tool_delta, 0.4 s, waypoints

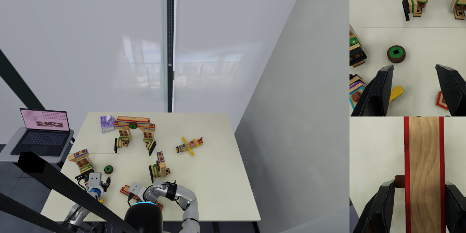R -157 951 295, -45 87 19, 39 0 92, 43. L -339 850 357, -2 51 86, 100 1 2, 49. Camera 1000, 2 73 68, 100 -2 0

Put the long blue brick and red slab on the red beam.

R499500502500500500458 L500500500500500500500
